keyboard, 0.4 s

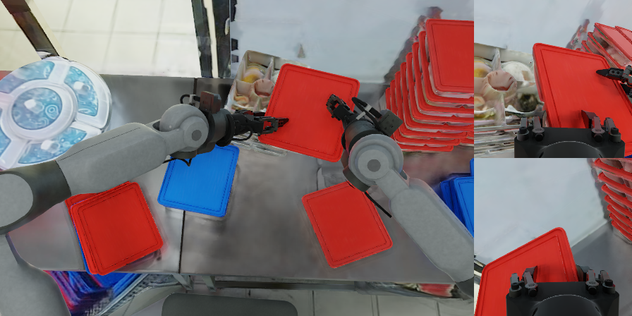R 259 880 540, 0 62 79, 81 46 -37, 63. L 98 892 507, 71 55 44, 70 -48 -53, 59. Camera 1261, 0 91 41, 100 0 0

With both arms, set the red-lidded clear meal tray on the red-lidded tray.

R> d14 f4 s18 x11 L> d14 f4 s18 x7
